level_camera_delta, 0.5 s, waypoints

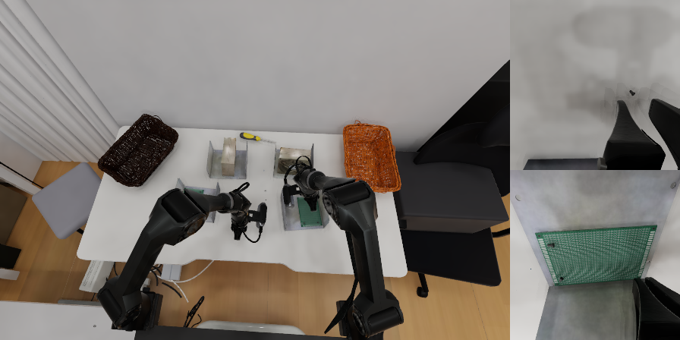R 214 976 387, 27 96 8, -8 -6 99, 4. L -57 993 282, -2 100 -1, -11 -2 -99, 29. Camera 1021, 0 89 46, 100 0 0

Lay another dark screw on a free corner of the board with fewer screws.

R513517505500498499496 L508513500502501498501
